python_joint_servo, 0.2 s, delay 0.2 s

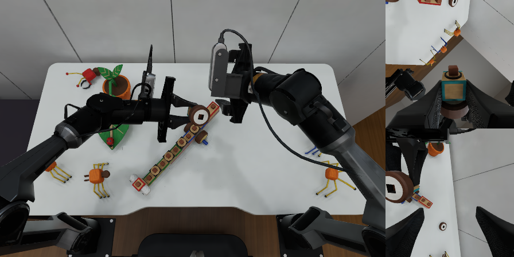R joints 35 80 -84 -5 54 -54, 320 -83 358, 58 38 -72, 80 -10 59, 85. L joints -26 89 -58 -79 47 -29, 278 -9 285, 12 -92 -37, 72 -18 67, 31. Camera -1 -1 854, 38 -1 -93, -2 -100 1
right.servo_j([0.603, 1.396, -1.458, -0.083, 0.935, -0.935])
right.gripper.move(0.085)
left.servo_j([-0.462, 1.549, -1.005, -1.385, 0.823, -0.500])
left.gripper.move(0.031)

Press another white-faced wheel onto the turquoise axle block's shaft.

right.servo_j([0.464, 1.565, -1.563, -0.017, 0.997, -0.877])
right.gripper.move(0.086)
left.gripper.move(0.000)
